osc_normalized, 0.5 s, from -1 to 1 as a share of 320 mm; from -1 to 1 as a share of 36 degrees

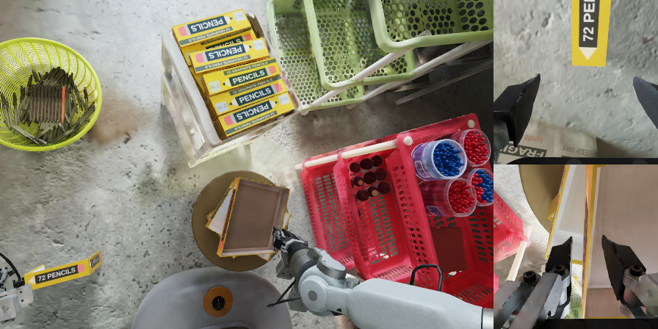R 343 -148 428, 30 -8 -95, 27 96 0, 25. L 219 559 266, 0 0 -100, -99 -16 0, 78. Camera 442 191 1253, 11 -29 -95, -3 -96 28

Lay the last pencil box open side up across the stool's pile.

[-0.003, 0.001, -0.001, 0.001, 0.011, 0.002, 0.40, 0.000, 0.000, 0.000, 0.000, 0.000, 0.000, -0.70]
